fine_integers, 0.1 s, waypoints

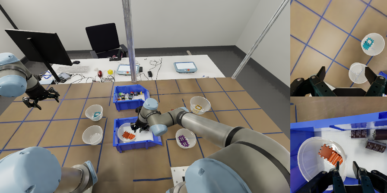R 345 -34 111, -1 29 -96, 5 -96 -29, 34. L 425 472 348, 4 2 -100, 52 -85 0, 90. Camera -48 -67 901, 67 -4 -74, -6 -100 0
34459,-3415,11067,-28455,-781,98,3432,42545,47175,34826,-30137,-8537,-714,9000

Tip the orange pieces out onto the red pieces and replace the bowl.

34304,-2410,7907,-28460,-795,141,3376,42544,47183,34849,-30130,-8543,-743,9000
